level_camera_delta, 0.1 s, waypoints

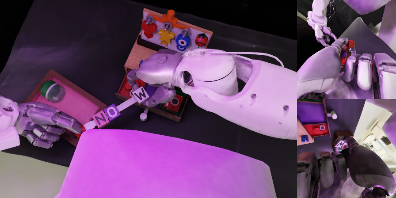R -15 620 191, -28 94 -20, 52 -3 -85, 31, tips -49 -75 199, -46 -116 198, -26 -77 97, -6 -78 92, 12 -86 82. L -164 624 99, 92 0 -40, 0 100 1, 18, tips -45 83 193, -43 113 194, -27 81 95, -5 83 90, 13 89 80. Camera 794, 0 96 28, 100 0 0

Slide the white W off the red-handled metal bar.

R503500502501499501469 L500500500501500500482t500500500i500500500m500500500
